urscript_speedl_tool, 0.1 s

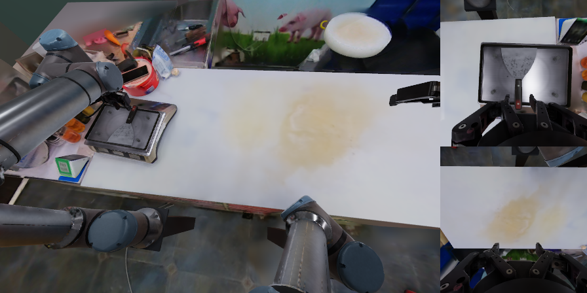R 430 338 252, 5 88 47, -99 -1 11, 88. L -480 576 462, 1 100 1, -99 0 17, 51. Camera 752, -6 91 40, 100 7 0

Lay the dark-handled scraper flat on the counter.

speedl(in_tool([0.000, 0.000, 0.000, 0.00, 0.00, 0.00]), a=5) # right
rq_move(0) # right
speedl(in_tool([0.001, -0.001, -0.004, 0.00, 0.00, 0.00]), a=5) # left
rq_move(109) # left
